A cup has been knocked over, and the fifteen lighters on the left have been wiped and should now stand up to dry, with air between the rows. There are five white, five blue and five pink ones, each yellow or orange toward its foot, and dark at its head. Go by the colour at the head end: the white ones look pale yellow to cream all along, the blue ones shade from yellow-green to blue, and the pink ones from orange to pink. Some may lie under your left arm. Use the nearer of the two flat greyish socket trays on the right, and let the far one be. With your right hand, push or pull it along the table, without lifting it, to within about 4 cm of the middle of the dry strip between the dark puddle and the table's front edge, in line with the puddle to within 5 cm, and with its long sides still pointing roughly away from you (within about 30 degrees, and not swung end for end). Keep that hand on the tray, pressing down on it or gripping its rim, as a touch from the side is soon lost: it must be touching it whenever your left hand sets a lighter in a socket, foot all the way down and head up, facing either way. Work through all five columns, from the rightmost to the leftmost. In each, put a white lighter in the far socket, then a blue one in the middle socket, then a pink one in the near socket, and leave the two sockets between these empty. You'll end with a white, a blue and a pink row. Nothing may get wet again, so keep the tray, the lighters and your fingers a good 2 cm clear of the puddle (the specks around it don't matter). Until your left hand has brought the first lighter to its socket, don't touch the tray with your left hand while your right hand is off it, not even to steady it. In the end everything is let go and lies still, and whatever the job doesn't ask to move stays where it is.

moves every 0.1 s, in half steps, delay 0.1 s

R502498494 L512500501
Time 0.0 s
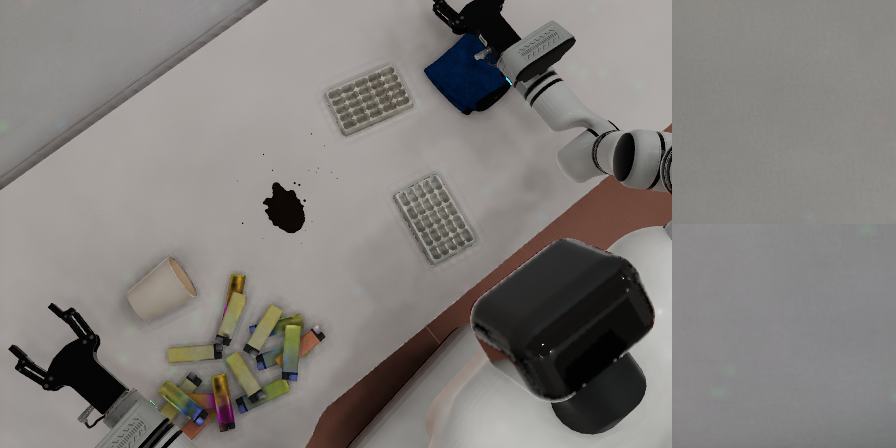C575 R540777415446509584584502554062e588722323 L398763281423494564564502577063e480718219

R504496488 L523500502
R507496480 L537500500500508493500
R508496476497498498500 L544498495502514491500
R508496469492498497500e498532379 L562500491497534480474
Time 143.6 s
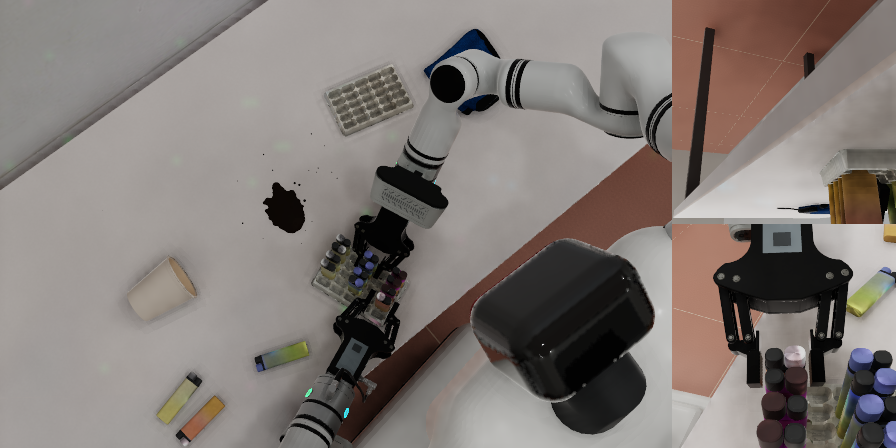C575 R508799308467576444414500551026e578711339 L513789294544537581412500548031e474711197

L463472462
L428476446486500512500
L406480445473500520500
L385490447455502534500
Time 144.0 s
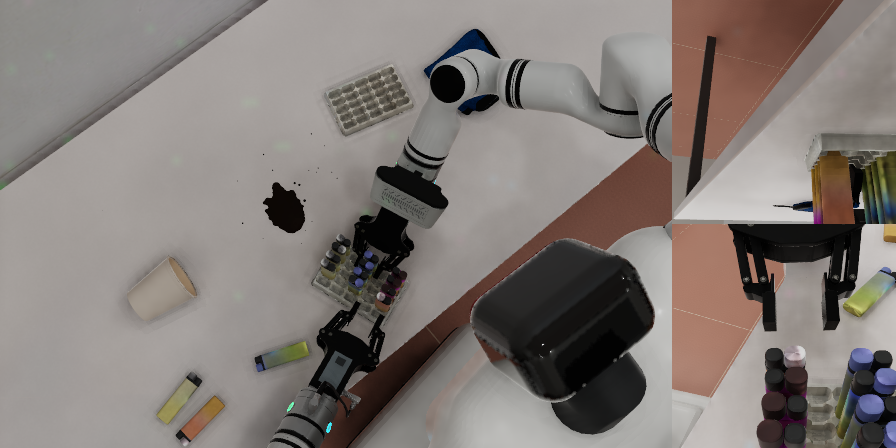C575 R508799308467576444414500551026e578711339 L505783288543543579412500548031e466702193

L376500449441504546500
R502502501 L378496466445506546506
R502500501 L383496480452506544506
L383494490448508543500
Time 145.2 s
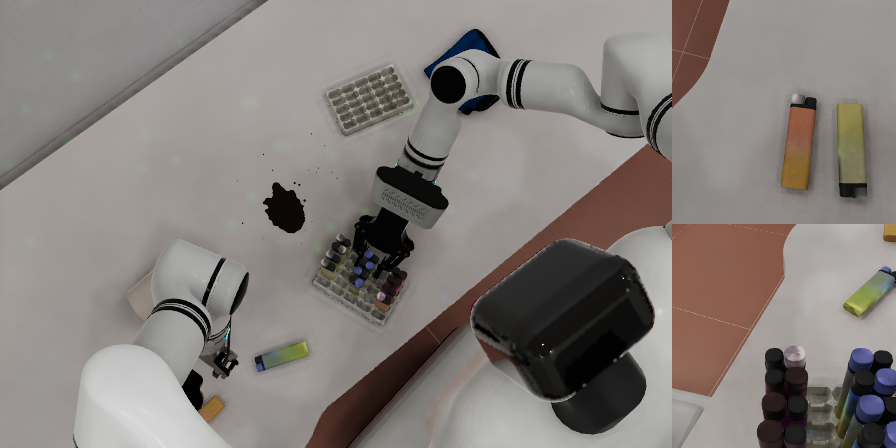C575 R508799308467576445414500551026e578711339 L450788272485597482420499559036e452670249

L502504501e500520493
L497502490
L497500498
hold
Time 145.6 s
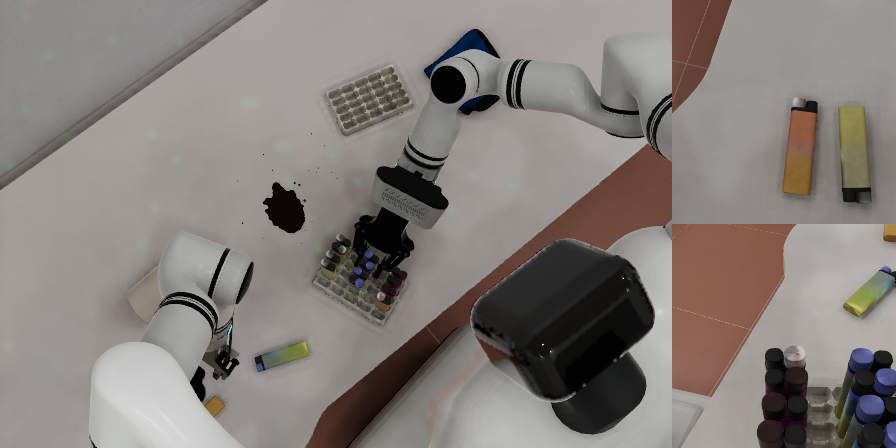C575 R508799308467576445414500551026e578711339 L450790272485597479420500560036e454674250

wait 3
L485508486491500508500
L470516473482500514500
L476520475478502516500
L486522479475502516500e556566532
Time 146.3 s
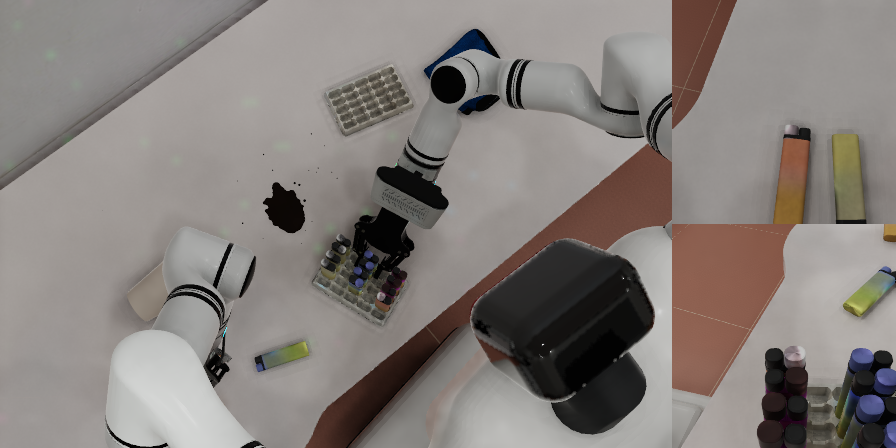C575 R508799308467576445414500551026e578711339 L445791268478593471420499560036e457677253

L496524485479502514500e558570523
L500528477482500511500
L498532483489500504500
L495536486
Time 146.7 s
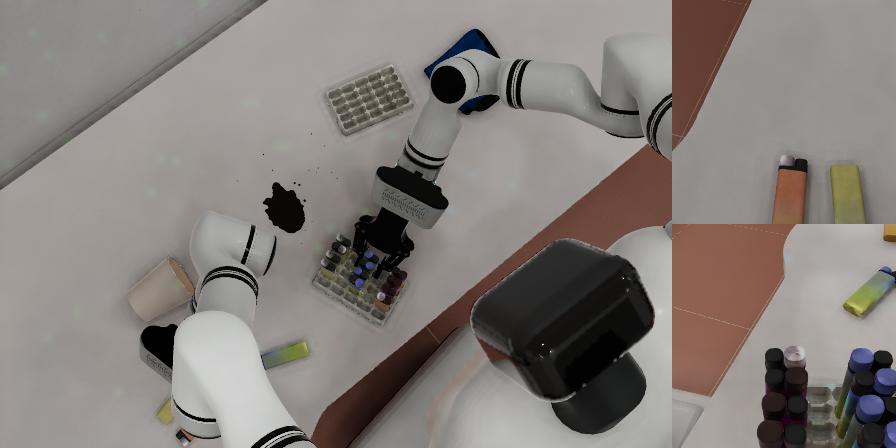C575 R508799308467576445414500551026e578711339 L442796265469586459420500560036e468689258

L498530489
L500520493e510528487
L501512498500500500464e504522485
L499506492499500502464
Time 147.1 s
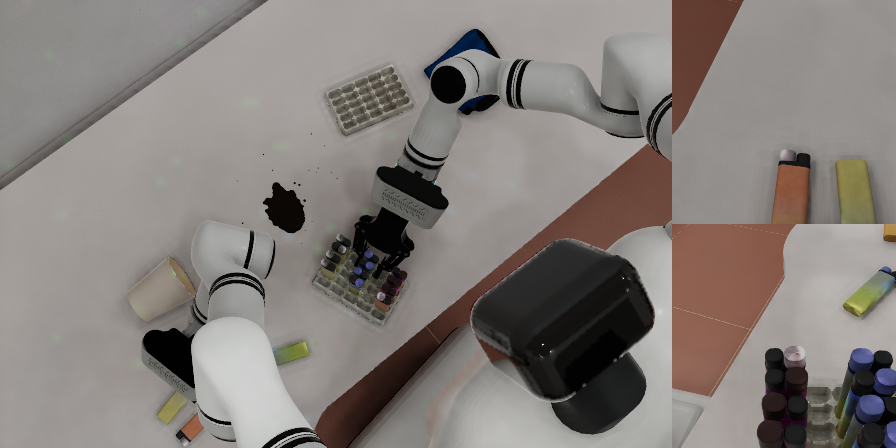C575 R508799308467576445414500551026e578711339 L441801263469586459420500560029e471694258

L502502497500502500478
L504502498501500498480
L503502500501498498480
L503502500500500500480
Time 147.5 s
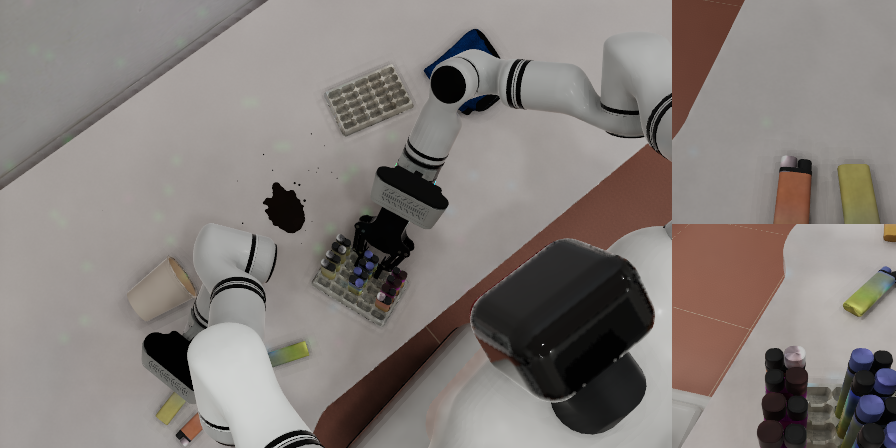C575 R508799308467576445414500551026e578711339 L440801263468585458420500560022e471695257

hold
hold
hold
hold
hold
